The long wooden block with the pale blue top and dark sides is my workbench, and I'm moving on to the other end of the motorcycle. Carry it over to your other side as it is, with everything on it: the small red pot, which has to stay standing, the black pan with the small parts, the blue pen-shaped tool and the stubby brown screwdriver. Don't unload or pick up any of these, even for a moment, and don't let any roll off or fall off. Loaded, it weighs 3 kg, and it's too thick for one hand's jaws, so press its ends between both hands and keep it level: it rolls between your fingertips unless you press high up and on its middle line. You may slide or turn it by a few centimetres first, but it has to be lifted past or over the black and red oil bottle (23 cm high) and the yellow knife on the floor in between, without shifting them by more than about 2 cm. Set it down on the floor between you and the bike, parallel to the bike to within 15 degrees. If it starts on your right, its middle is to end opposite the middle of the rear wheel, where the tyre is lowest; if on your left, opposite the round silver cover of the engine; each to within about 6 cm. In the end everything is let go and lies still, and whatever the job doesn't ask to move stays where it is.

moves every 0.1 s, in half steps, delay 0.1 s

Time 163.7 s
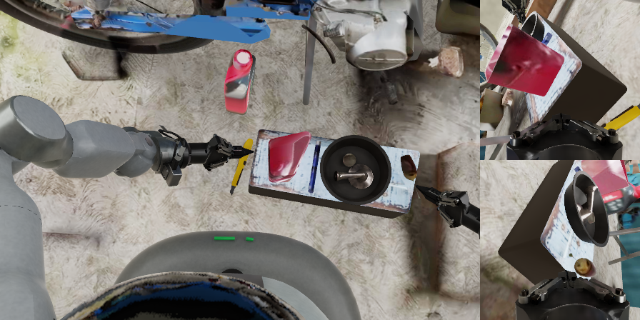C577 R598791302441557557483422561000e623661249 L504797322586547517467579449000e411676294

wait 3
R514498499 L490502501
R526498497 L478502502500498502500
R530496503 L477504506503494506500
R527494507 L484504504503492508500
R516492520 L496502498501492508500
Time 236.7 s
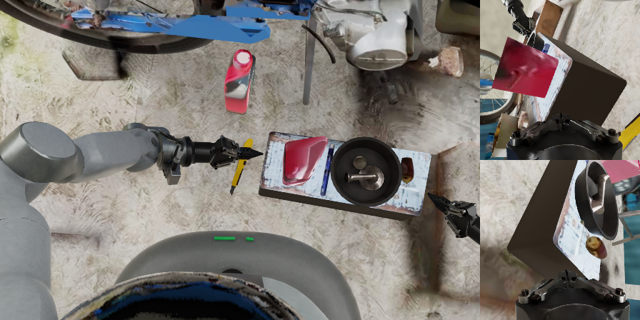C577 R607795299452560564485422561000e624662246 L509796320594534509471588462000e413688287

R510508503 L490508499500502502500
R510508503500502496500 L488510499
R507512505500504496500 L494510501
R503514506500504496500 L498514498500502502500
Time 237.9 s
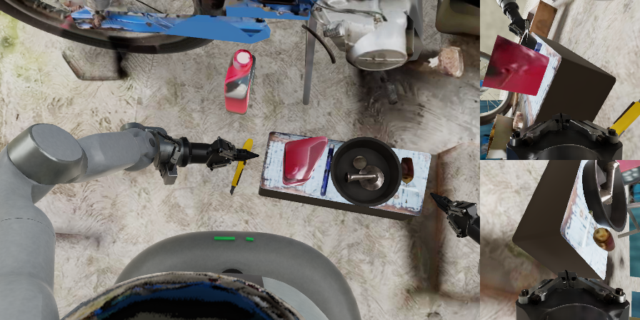C577 R609798300457563565484424563000e623663246 L507799320593536507469587463000e415689286

hold
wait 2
R494498501 L502500502
R488498503 L506500501
R484498504 L506500499
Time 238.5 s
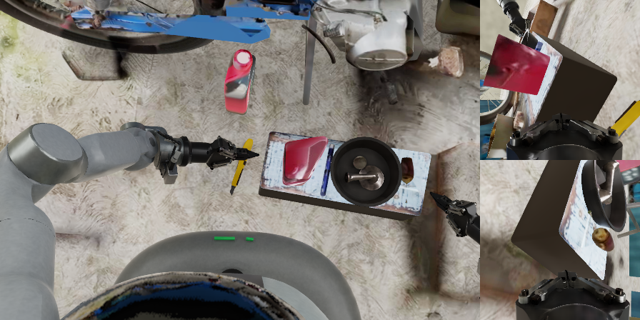C577 R609798300457563565483424563000e624663246 L507799320593536507469588463000e416689287

R488498501 L504500500
R490500501 L506498499
R492500501 L508498499
R494500501 L508498497
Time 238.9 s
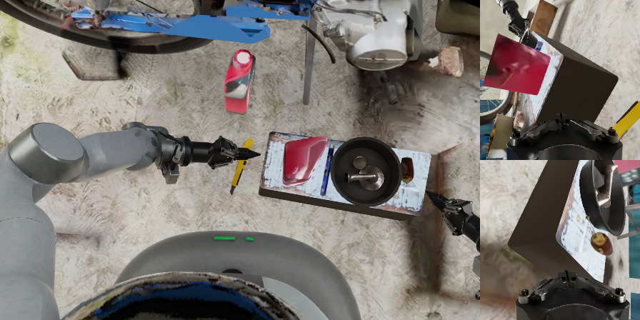C577 R607798301457563565484424563000e624662246 L508799320593536507469588463000e416689287

L504500498
hold
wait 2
R496502500500498502500 L506500499
R492502501 L512500497
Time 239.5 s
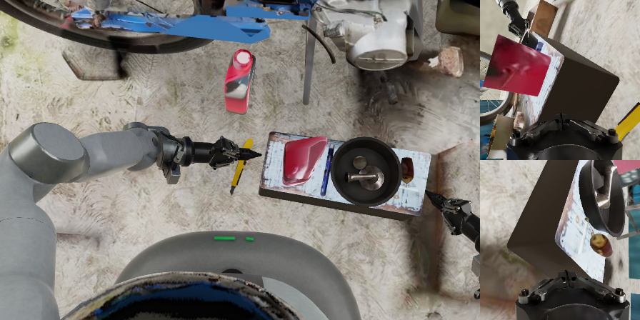C577 R606798301457563565484424563000e624662246 L509798320593536507469588463000e416689287

R486500503 L516498494
R482498504502498502500 L515496492
R480498504 L517494492500502498500
R484500504 L514494497
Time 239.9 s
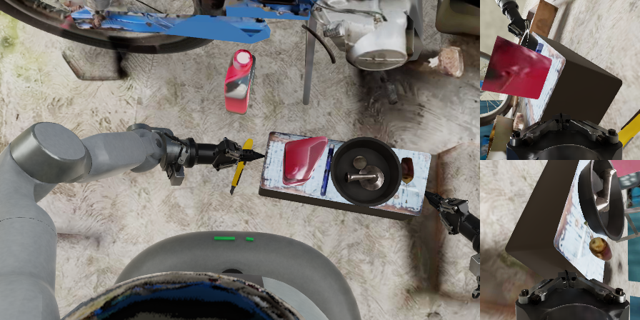C577 R604798301456562565483423562000e623663247 L511799319593536507469587463000e417689287

R480498504500498504500 L520492494
R474498505501498506500 L523490492500500496500
R471496507501498506500 L527488489
R473496507501498506500 L527488489497502494500
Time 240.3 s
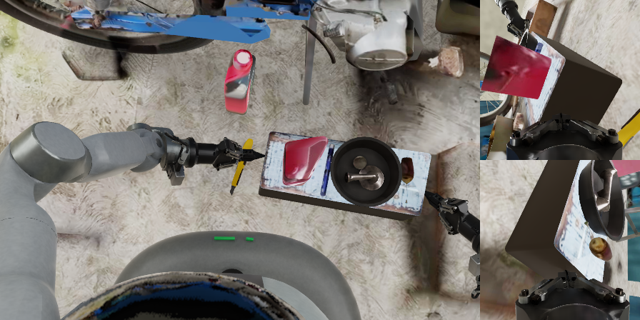C577 R604798301456562565483423562000e623663247 L511799319593536508469588463000e417689287

R472498505501498506500 L525488489497502494500
R472498505501498506500 L525488489
R472498505501498506500 L525488489
R473496507501498506500 L525488489
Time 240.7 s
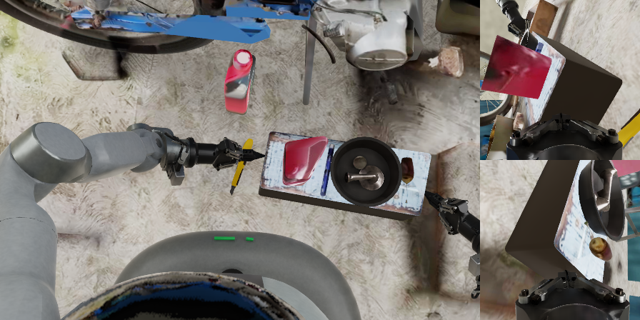C577 R604798302456562565483423562000e623663247 L511799320593536508469588463000e417689287

R473496507501498506500 L525488489
R472498505501498506500 L525488489
R472498505501498506500 L525488489
R473498507501498506500 L525488489
R473496507501498506500 L525488489
R473496507501498506500 L525488489
R472498505501498506500 L525488489
R472498505501498506500 L525488489
R453494511501496508500 L542480480497504492500
R433492515501494512500 L559474472497506490500
R433492513501494512500 L558474472497504490500
R421490516501494514500 L569470465497506488500
R409488517502492516500 L578466460495508486500
R401488520502492518500 L586462457492508485500
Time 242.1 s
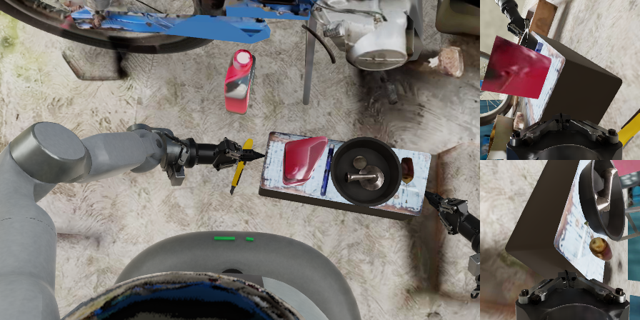C577 R604798302457562565483423562000e624662247 L511799320593536508469588463000e416689287

R398486520502492520500 L588462455492508485500
R394486521502492520500 L594460452494508484500
R388486521502490522500 L598458450492508483500
R382484522502490522500 L603456447492508483500
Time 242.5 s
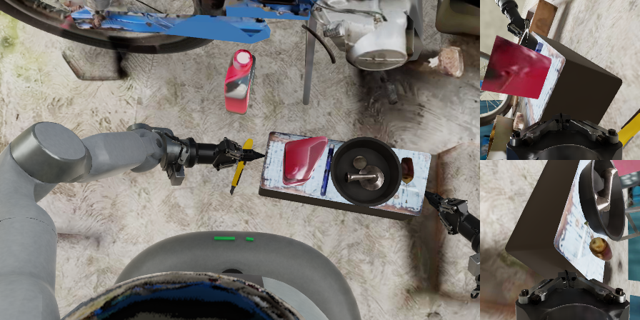C577 R604798302456562565483423562000e624662247 L511799320593536508469588463000e417689287

R376484523502490522500 L607454445492508483500
R374484523502490520500 L609454445492510483500
R370484523502490520500 L611452443492510483500
R366482526504490520500 L615452440492510481500
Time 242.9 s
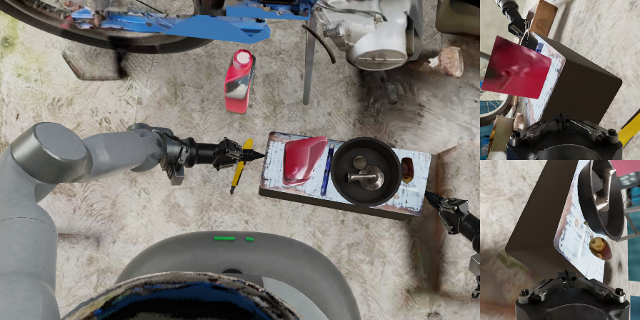C577 R604798301455562565484423562000e623663247 L511799320593536507469588463000e417689287

R368482525504490520500 L613452440492508481500
R368482523502490520500 L615452442492508483500
R368482525502490520500 L615452442492508483500
R366482524502490520500 L615452442492508483500
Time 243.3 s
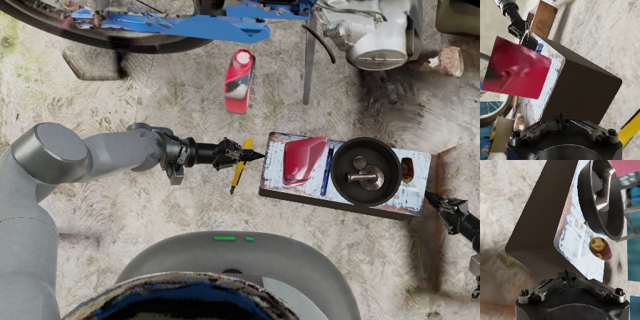C577 R604798301455562565484423562000e623663247 L511799319593536507469588464000e417689287

R366482526504490520500 L615452442492508483500
R366482526504490520500 L615452442492508483500
R366482526502490520500 L615452442492508483500
R366482526502490518500 L615452442492508483500
